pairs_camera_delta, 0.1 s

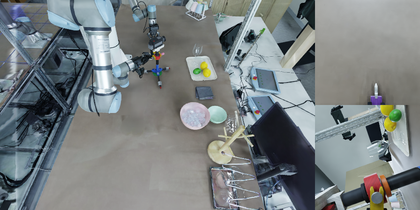R -43 -382 1238, 80 -49 34, -20 32 93, 18. L -37 -655 1681, 6 77 63, -98 16 -11, 15. Camera 1009, 0 -58 -82

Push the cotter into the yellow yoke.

R: position x=+0 y=+0 z=+0 rotation rx=+0.0 ry=-0.1 rz=+0.0 grip=-18 | L: position x=+0 y=-13 z=-21 rotation rx=-0.1 ry=+0.4 rz=+0.0 grip=-15
